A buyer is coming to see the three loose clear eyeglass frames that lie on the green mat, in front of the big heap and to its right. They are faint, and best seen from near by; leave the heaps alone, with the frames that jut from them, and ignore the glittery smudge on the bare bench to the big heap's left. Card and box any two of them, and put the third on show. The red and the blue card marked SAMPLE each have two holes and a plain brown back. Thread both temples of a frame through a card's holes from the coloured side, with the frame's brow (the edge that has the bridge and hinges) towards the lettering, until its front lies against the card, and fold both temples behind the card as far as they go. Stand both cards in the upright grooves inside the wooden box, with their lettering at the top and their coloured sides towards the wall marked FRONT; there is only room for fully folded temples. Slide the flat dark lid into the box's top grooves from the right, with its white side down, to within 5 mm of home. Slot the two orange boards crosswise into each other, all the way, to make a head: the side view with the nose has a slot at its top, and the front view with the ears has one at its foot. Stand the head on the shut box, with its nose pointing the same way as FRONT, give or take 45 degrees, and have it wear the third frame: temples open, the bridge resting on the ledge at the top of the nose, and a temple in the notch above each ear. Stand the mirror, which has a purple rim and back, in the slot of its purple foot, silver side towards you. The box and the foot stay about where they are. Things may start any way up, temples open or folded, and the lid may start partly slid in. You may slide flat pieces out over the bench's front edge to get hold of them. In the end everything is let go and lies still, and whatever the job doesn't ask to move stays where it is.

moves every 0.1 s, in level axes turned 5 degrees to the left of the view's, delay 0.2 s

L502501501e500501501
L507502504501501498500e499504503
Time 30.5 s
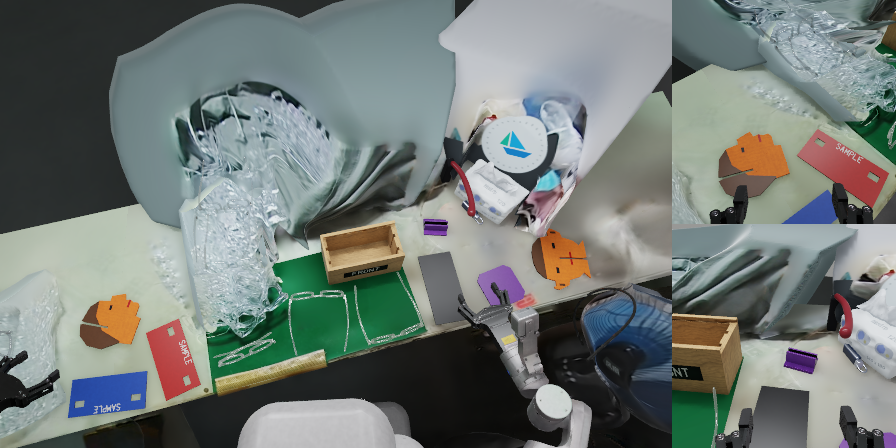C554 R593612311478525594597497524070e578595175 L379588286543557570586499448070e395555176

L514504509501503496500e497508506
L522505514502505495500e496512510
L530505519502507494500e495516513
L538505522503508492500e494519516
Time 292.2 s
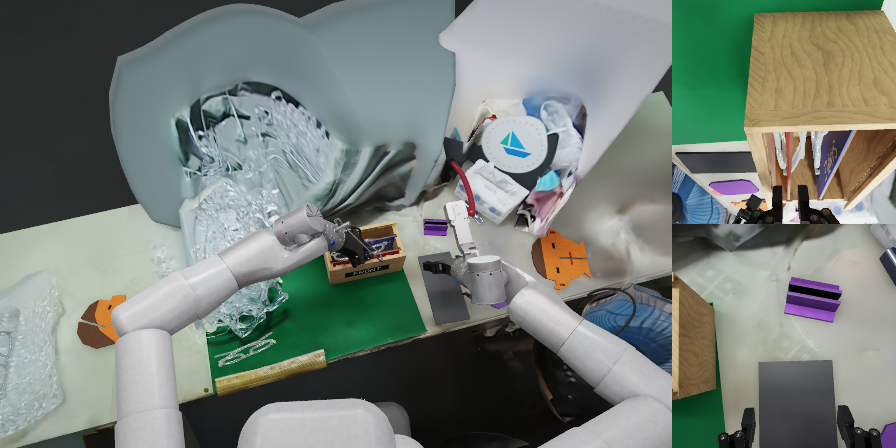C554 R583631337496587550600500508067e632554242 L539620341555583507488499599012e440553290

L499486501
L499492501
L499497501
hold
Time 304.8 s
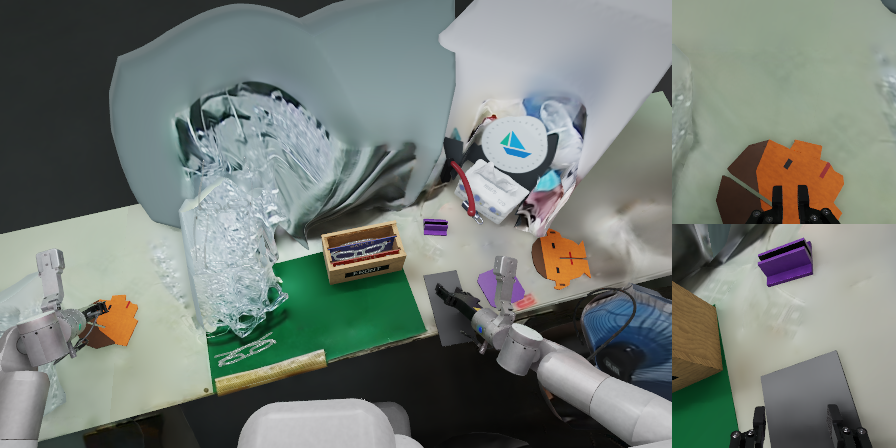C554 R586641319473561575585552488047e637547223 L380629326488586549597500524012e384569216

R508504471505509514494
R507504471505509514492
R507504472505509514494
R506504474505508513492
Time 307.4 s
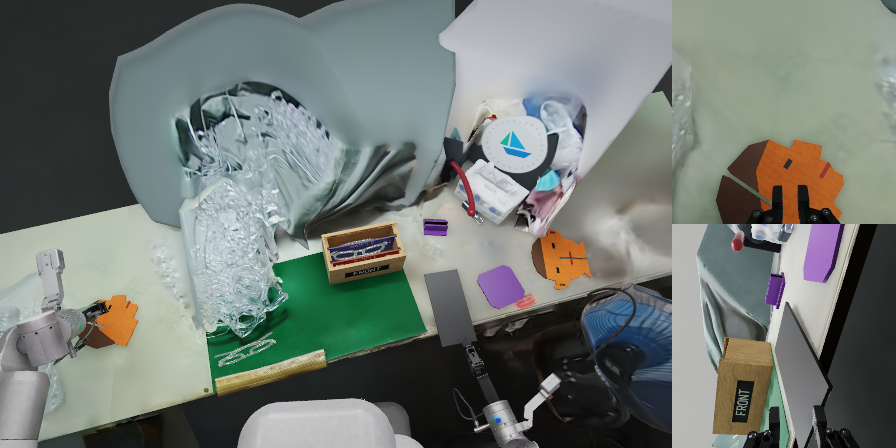C554 R591644290481511598520598493027e631566207 L380629326488586549597500524012e384569216

R499507495501503505500
R500505497502503505500e487514482
R499505498504505507500e482519478
R500509494503507509500
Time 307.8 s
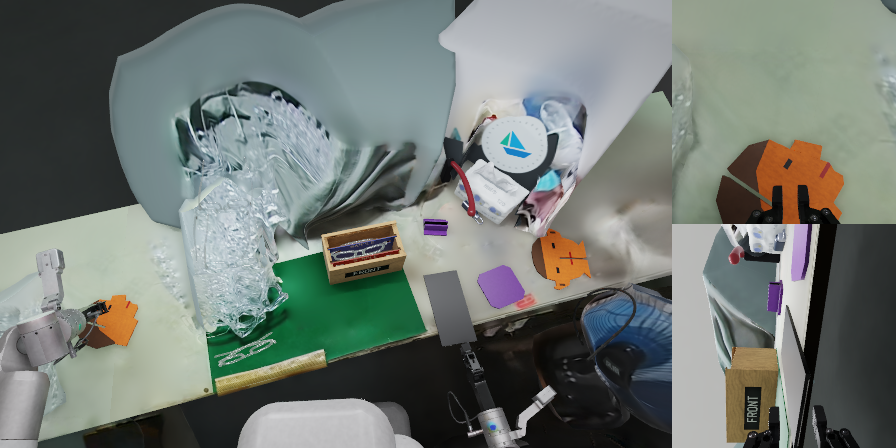C554 R590647289486504599508600497027e626574200 L380629326488586549597500524012e384569216

R498508495503504508500
R500504499502502503500
Re494504492
R500498502e496501493
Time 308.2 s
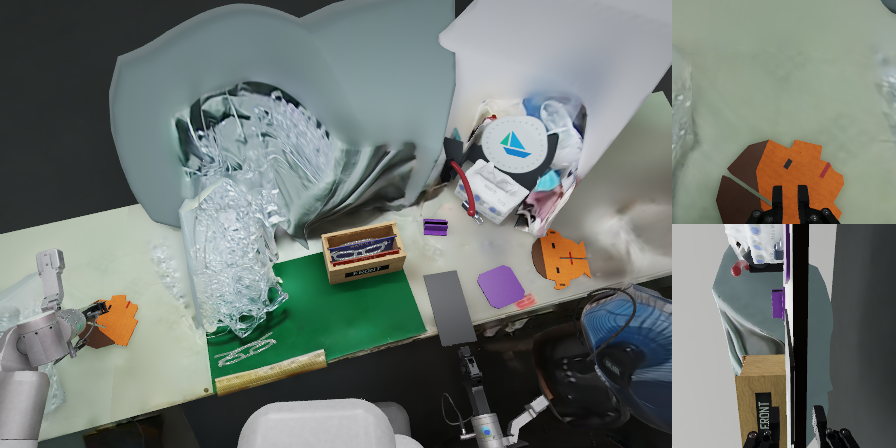C554 R590650287491501600500600499027e622578196 L380629326488586549597500524012e384569216

hold
hold
hold
hold
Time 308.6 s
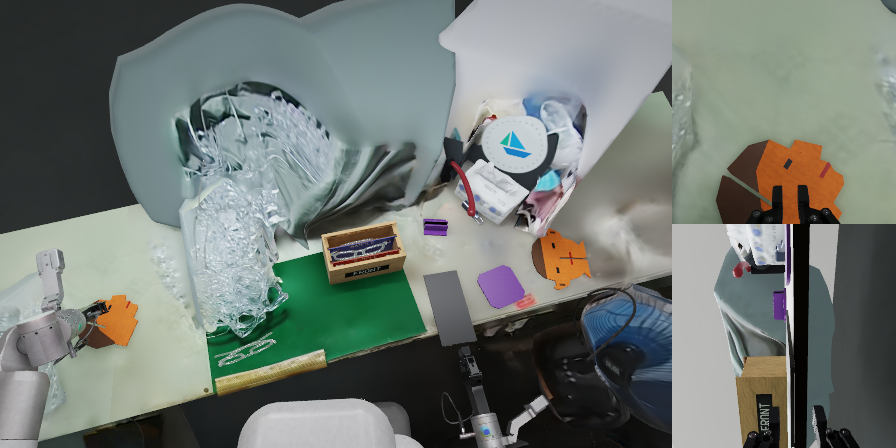C554 R590649287491500600500600500027e620579194 L380629326488586549597500524012e384569216

hold
R499499508
R498499513
R498497515
R499498509e491505488
R499498507500500501495e488506484
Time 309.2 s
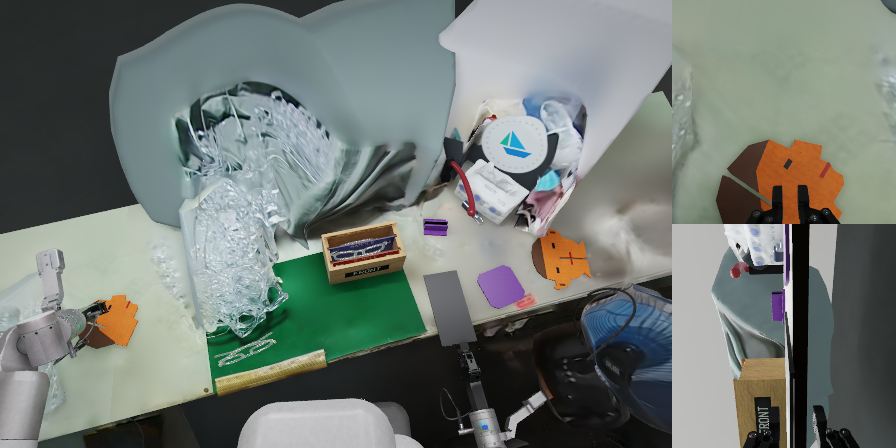C554 R589649292491500600501600500027e619580194 L380629326488586549597500524012e384569216

R502501504499502501495
R500501505
R499500506
R499499508e490506491
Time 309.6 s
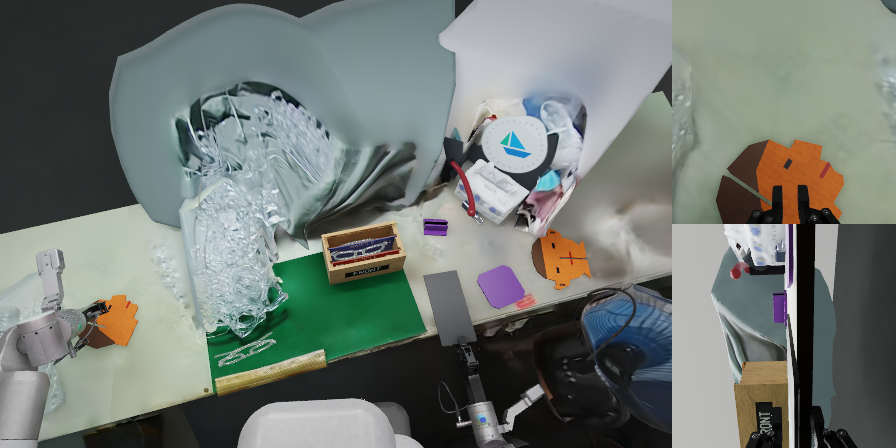C554 R589649294492501600500600499022e617582191 L380629326488586549597500524012e384569216

R499499507e488507488
R502500502500501501478
R500501499500500501478
R501501499500500500488
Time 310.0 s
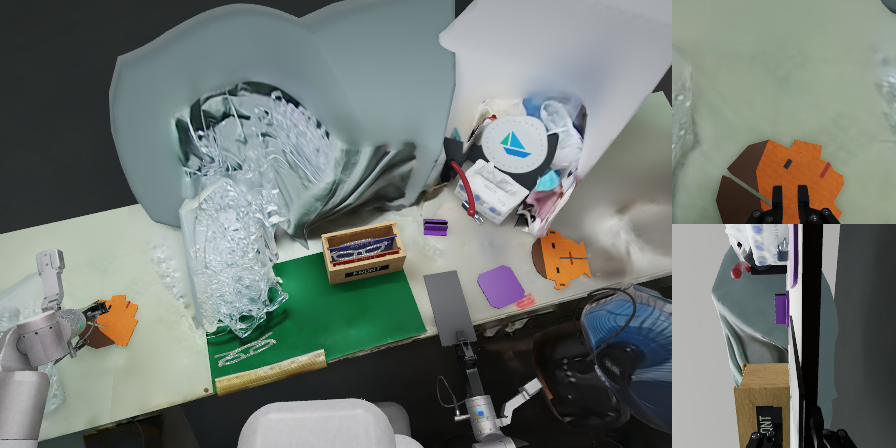C554 R588648296491500600500600500008e614584189 L380629326488586549597500524012e384569216

hold
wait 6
R503496501500497500497
R506491501500493500497
R512492503500487500497
